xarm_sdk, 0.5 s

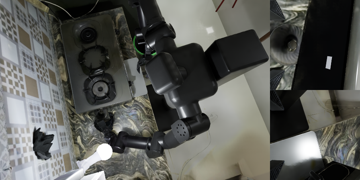R 46 -211 81, 20 58 -79, 94 -33 -1, 101. L 466 -10 16, 13 -73 -67, -98 -18 0, 103. Camera 256 168 1394, -7 -21 -97, -96 30 0
right.set_servo_cartesian([45.6, -210.9, 80.9, -179.6, -38.0, 70.2])
right.set_gripper_position(834)
left.set_servo_cartesian([465.7, -9.7, 15.8, 179.9, -48.1, -79.8])
left.set_gripper_position(849)

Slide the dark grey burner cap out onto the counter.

right.set_gripper_position(828)
left.set_servo_cartesian([468.1, -20.5, 8.7, 180.0, -48.1, -79.8])
left.set_gripper_position(850)
